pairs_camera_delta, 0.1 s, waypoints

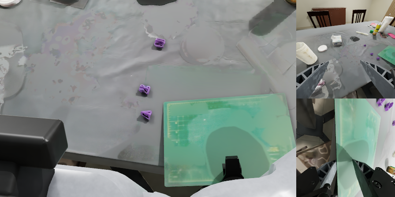R 186 171 800, 14 -19 97, -11 -98 -18, 34. L -437 -56 713, 50 -46 73, 85 41 -32, 83. Camera 858, -17 -35 -92

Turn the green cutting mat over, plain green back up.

R: position x=+0 y=-27 z=+9 rotation rx=+0.0 ry=-0.2 rz=+0.0 grip=-34 | L: grip=+1
